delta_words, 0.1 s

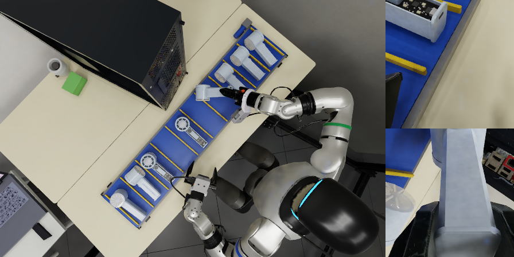R 114 725 173, -71 59 39, -67 -74 -11, 29. L 44 799 -103, 25 49 84, 96 1 -29, 82. Camera 867, 0 100 6, 100 0 0

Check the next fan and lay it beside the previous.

R right 21 down 21 near 7 tipaway 3 cw 9 tipleft 20 close 14 L right 0 open 1
